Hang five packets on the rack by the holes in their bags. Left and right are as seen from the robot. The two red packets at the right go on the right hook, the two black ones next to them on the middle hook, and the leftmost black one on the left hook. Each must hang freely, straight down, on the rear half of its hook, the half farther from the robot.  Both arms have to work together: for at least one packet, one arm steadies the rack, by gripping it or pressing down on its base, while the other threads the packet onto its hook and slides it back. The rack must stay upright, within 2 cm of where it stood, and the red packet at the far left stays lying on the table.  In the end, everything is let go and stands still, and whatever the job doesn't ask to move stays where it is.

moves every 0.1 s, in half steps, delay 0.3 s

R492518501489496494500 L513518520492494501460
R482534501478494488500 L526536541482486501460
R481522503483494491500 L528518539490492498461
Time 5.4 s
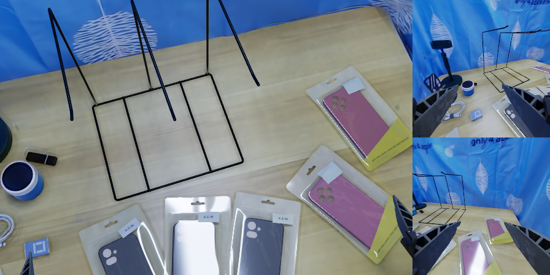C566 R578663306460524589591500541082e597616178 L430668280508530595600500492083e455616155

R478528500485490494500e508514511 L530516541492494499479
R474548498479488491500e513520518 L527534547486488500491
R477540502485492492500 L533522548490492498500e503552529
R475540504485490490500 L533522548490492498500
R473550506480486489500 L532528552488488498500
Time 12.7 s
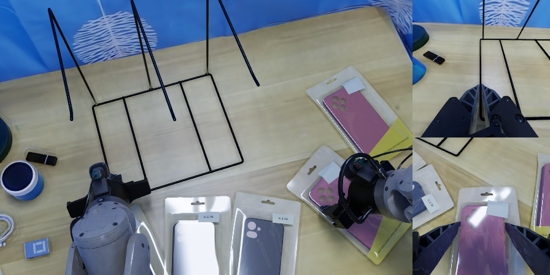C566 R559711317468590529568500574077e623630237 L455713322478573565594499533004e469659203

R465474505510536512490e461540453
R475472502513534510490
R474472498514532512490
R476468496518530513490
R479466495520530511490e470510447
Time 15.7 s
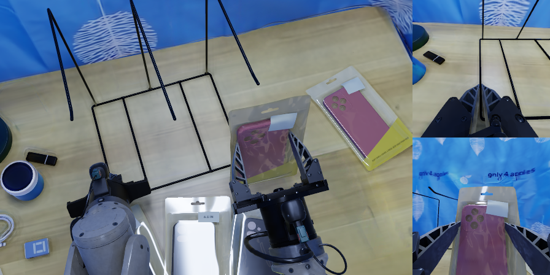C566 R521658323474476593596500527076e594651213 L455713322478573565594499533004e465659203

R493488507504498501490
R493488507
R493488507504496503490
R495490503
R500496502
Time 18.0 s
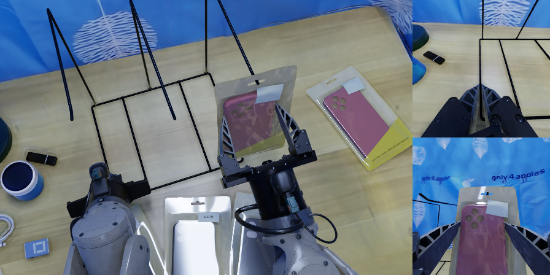C566 R516653332470472591595500531076e591654221 L455713322478573565594499533004e464659203

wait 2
R496504514
R492508527502498500490
R487504543504498501490
R484500552506500501490
R480498560510500502490
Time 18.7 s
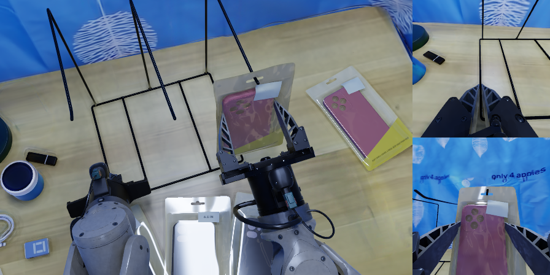C566 R515655334470472591595500532076e589655223 L455713322478573565594499533004e464659203

R478498563510500504490
R475498565510500504490
R475498565510498504490
R475498565510498504490
R475498565510498504490e448504557
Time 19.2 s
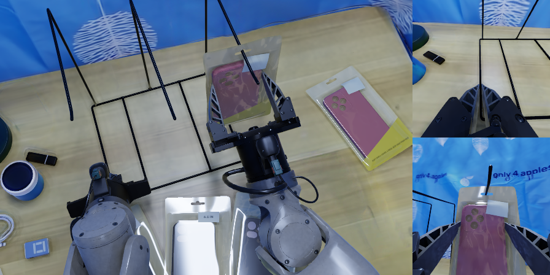C566 R511655348470465589595500532076e582659234 L455713322478573565594499533004e464659203

R472498564506498503490e447500554
R478498561504500503490
R486496538
R489498533
R488500535
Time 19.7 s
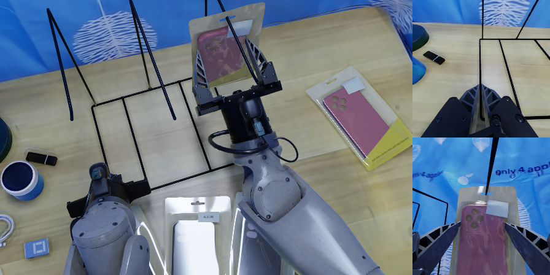C566 R505655363469458585594500534076e570660249 L455713322478573565594499533004e464659203

R488498535
R492498527
R494498515
R496498514
R496498514
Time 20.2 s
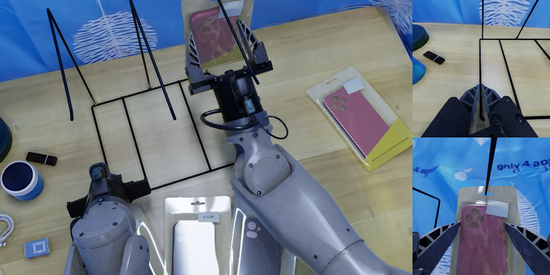C566 R502656372469457585594500534076e565658257 L455713322478573565594499533004e464659203

R496498514
R496498512
R496500512
R496500514
R496498512
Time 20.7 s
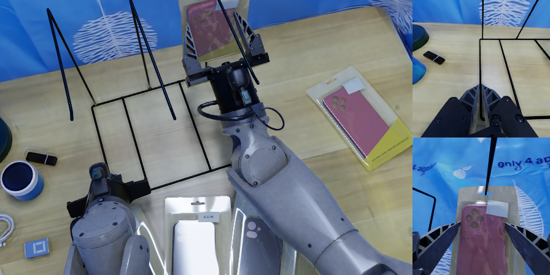C566 R501655375469457585594500534076e563657260 L455713322478573565594499533004e464659203

R497498506
hold
hold
hold
hold
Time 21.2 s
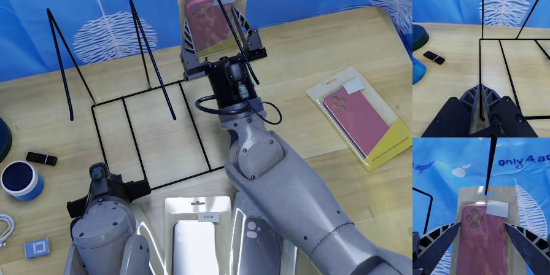C566 R500655378469457585594500534076e561656262 L455713322478573565594499533004e464659203

R502500498500498500514 L500478500500500500540
R503500496498498500506 L500456500500500500540
R516504474494500497505 L504442488500498498540
R526512450491498494500 L506440473496496497540
R543528446479496491500 L511456459494494497535
R554540456472494487500 L512470453494494497520e513490468
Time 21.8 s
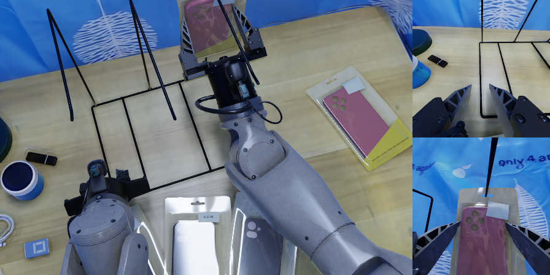C566 R500655377468458585594500535081e563656261 L455708321478574564594499533040e464659202

R544526468481496491500 L510486463494496497506e500492476
R546528477479496491500 L510490465494498497500
R554536480472494487500 L511492455490496496500
R545526485482496489500 L509494467494496497500
R545528487481494491500 L509494469495496495500e501492482
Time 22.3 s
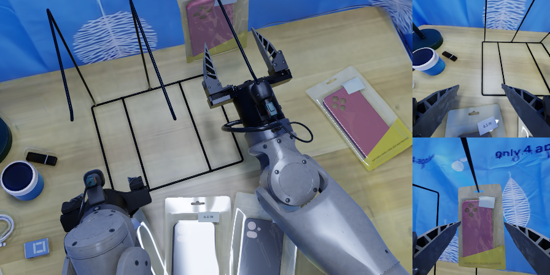C566 R510660367463476590593500538081e578659248 L457700312477578559593499536081e468657196

R553538486474492488500 L511496459491496494500e501492480
R548528491482496489500e538488480 L507496471494498499500
R546526491482496489500e533486483 L508500473494496497500
R552538490474494488500 L510500465490496496500
R545526495482496489500 L508500473494496497500e490494488
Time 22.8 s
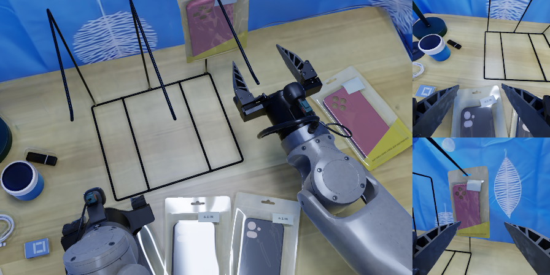C566 R522668365458499591591500542081e591655242 L459699302478583552592500539081e470655191

R545526495482496487500 L508502475494496497500e486494488
R554536492474494486500 L507504467490498496500
R547524497482496489500 L506502477494498497500
R545524497482494489500 L506506477494496497500
R554536494474494486500 L507510471493496495500e483494489
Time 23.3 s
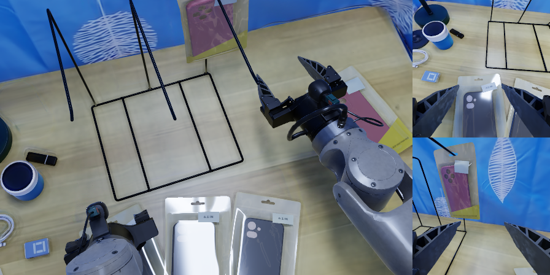C566 R533676363455522587589501546081e600651240 L462700294479587545591500542081e470653188

R548522502482496487500 L507508479495498495500e471498493
R544522503482496487500 L501510484496500499500
R555534501474494484500 L505516483494498499500
R546522503484496487500 L502514486494498499500
R548520506484498487500 L503516492496498497500e461502504
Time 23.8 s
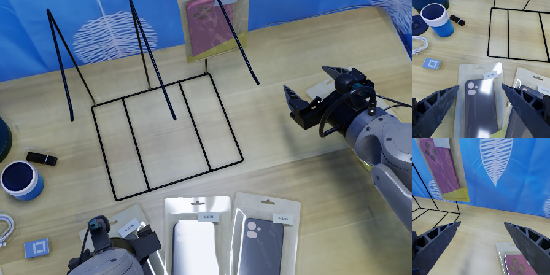C566 R544684363455542579587501549081e608645243 L463702288481590540590500544081e469652185

R553536498472496485500 L503520494e446502506
R542522503482498489500 L496512497
R542522505484496487500 L500506500498500500500
R545536497474494484500 L500504502e470502509
R542524505482498487500 L498502502e462502510
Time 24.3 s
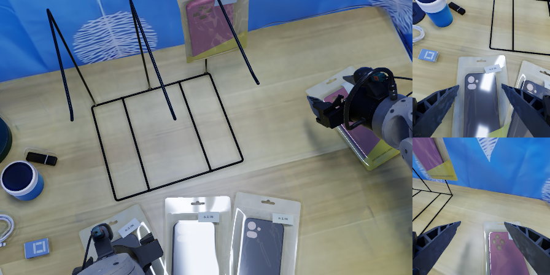C566 R557691363459562567586501552081e613640249 L464706285482591536589500545081e463652185

R532516505487498490500 L495500503
R529526498483498489500
R528524500483498489500
R522518501487498492500 Le472500508
R514510502493500495500 Le468498509
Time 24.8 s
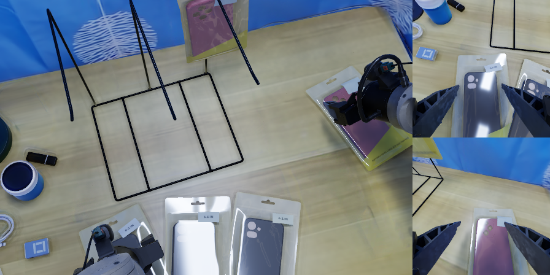C566 R566698363465576554584500554081e614636255 L464707284482592535589500545081e458652186

R510510500495500495500 L495498503
R507514497493500495500
R505516497492500497500
R500512498494498497500
R503512496494498497500 Le475498506
